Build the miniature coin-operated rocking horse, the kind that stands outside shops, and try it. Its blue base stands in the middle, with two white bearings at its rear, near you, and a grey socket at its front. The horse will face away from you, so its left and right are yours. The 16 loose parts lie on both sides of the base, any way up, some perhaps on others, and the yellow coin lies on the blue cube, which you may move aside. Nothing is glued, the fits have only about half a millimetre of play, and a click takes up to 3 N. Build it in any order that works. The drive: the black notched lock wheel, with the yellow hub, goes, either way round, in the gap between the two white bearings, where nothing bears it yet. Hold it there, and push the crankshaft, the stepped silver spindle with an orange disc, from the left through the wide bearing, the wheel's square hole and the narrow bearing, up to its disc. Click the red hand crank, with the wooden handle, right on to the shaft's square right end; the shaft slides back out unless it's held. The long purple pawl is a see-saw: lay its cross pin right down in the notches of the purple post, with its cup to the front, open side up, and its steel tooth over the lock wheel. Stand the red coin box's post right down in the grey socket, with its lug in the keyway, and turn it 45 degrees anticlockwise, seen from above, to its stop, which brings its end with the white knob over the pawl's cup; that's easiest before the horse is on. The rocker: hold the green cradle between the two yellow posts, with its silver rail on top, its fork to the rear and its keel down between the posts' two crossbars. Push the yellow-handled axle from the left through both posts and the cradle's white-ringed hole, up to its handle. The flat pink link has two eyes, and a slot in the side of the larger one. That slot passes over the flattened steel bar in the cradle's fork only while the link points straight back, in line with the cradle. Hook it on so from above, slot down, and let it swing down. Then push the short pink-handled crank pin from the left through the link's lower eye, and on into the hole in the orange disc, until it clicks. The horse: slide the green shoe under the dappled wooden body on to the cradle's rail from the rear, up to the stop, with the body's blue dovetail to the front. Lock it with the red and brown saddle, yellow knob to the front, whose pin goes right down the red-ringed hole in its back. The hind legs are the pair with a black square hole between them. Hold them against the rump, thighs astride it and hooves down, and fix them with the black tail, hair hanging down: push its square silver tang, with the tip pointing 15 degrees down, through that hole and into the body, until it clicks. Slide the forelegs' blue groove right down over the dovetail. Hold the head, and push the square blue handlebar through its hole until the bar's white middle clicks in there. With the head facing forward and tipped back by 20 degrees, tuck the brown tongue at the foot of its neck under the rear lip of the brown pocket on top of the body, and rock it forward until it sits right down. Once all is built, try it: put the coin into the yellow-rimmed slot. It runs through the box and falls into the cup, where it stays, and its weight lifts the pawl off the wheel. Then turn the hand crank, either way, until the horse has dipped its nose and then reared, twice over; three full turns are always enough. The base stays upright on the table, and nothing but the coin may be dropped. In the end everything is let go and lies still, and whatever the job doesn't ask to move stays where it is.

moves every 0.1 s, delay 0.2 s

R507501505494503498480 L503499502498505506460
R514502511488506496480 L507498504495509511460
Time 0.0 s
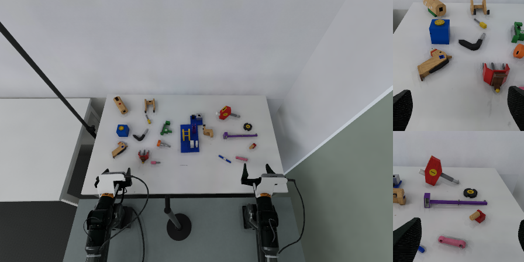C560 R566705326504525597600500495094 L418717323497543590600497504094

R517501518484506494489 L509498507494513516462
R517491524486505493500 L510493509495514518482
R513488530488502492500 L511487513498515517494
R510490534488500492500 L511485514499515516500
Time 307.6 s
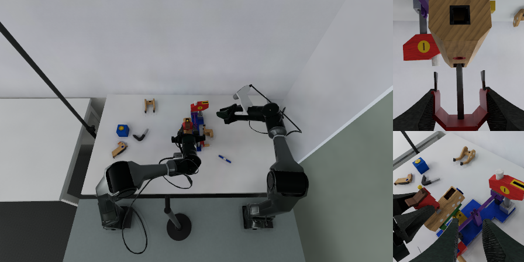C560 R527678374427555540562527574026 L493697369493535593400501492047

L500498499
hold
hold
hold
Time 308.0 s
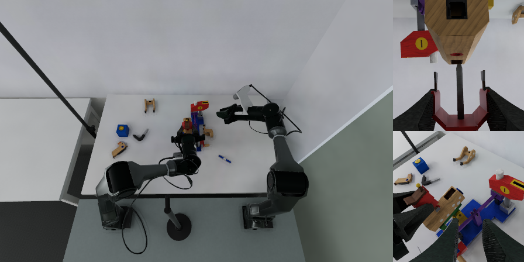C560 R527678374427555540562527574026 L493697369493534594400502492047

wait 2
L501501501500501500490
L502504501501502501490
L502505502
L502507502
L502507502
L502507501
L502507501
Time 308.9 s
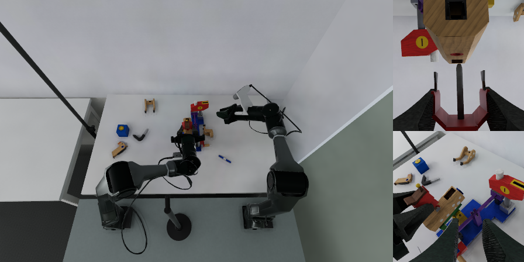C560 R527678374427555540562527574026 L493697370494532595400502493047

L502506501
L502506501
L502506501
L502506501
L501504501
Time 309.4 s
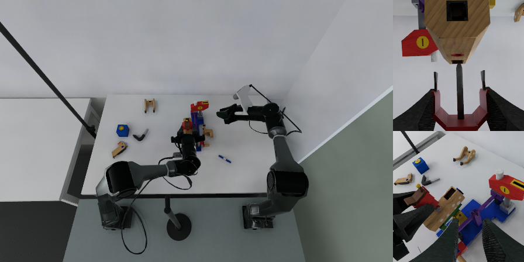C560 R527678374427555540562527574026 L494697370494532594400502493047

L500502501
hold
hold
hold
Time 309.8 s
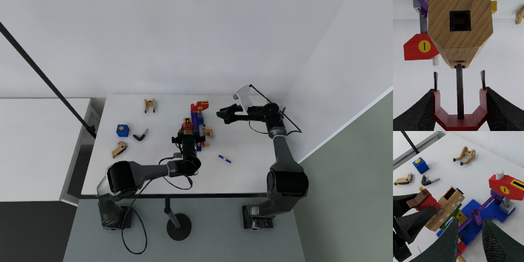C560 R527678374427555540562527574026 L494699370494533594400501494047

L500500500
L500501501
L500502501
L500502501
L499503501
L499503501
L499503501
L498502501
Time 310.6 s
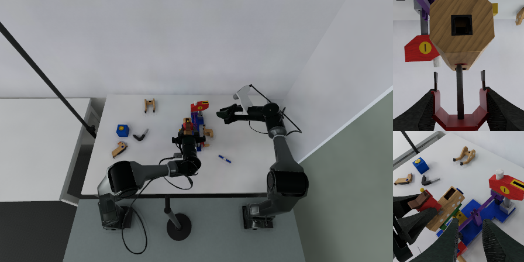C560 R527678374427555540562527574026 L494699370495533594400501494047

L498502501
L498502501
L498502501
L499502501
hold
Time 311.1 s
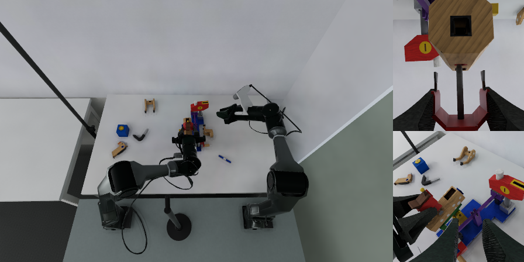C560 R527678374427555540562527574026 L494700370495533594400501494047

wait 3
L500502500500499500490
L500505501500498500490
L500506502500497500490
L500506502
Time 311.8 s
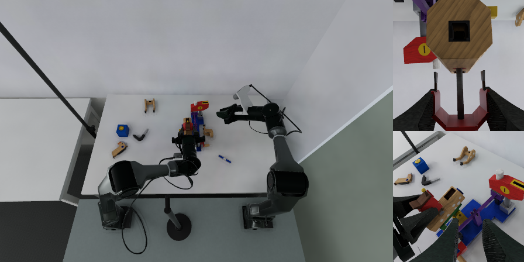C560 R527678374427555540562527574026 L494701370494533594400501494047

L499504502500499500490
L499503502
L499504502501501500490
L499507502
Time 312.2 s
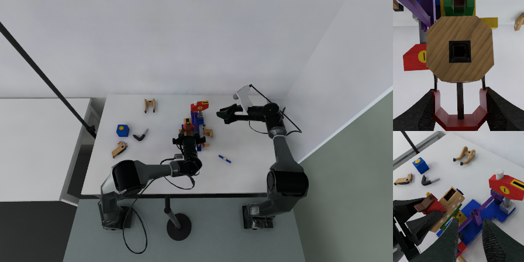C560 R527678374427555540562527574026 L494704371493534594400500493047

L499507502
L499507502500499500490
L499507502500497499490
L499506502500496499490
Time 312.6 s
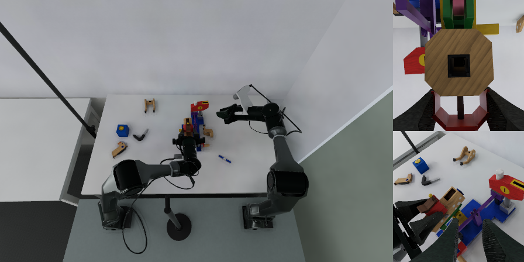C560 R527678374427555540562527574026 L494706371494533594400500494047

L499505502501498499490
L498503502501500499490
L498503502501502499490
L499506502500501500490
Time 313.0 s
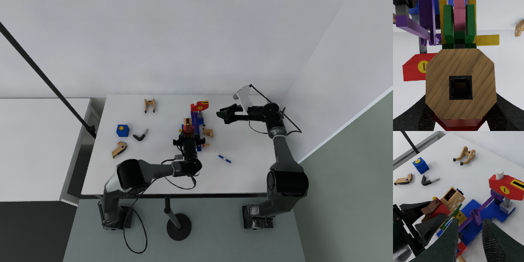C560 R527678374427555540562527574026 L494709372493534594400500493047

L499506502
L499506502500498500490
L499504501
hold
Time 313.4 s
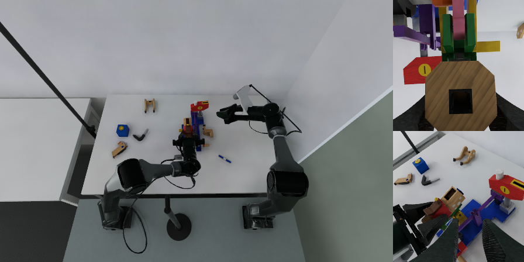C560 R527678374427555540562527574026 L494711372494534594400500494047

hold
hold
hold
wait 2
L499499500500499499520
